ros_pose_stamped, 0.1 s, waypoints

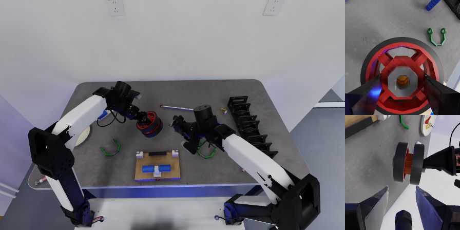R 298 -63 228, 46 69 -55, 10 58 81, 37. L 365 65 192, 13 -59 -80, -67 -65 36, 56. Camera -126 -53 815, 64 -1 -76, -1 -100 0
right_pose: {position: {x: 0.2981, y: -0.0630, z: 0.2278}, orientation: {x: 0.150, y: 0.869, z: 0.433, w: 0.190}}
right_gripper: {position: 0.0366}
left_pose: {position: {x: 0.3654, y: 0.0646, z: 0.1919}, orientation: {x: 0.891, y: -0.326, z: 0.170, w: 0.267}}
left_gripper: {position: 0.0559}

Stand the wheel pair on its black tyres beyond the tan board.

right_pose: {position: {x: 0.2979, y: -0.0629, z: 0.2273}, orientation: {x: 0.149, y: 0.869, z: 0.432, w: 0.189}}
right_gripper: {position: 0.0363}
left_pose: {position: {x: 0.3501, y: 0.0402, z: 0.2086}, orientation: {x: 0.874, y: -0.314, z: 0.181, w: 0.325}}
left_gripper: {position: 0.0148}
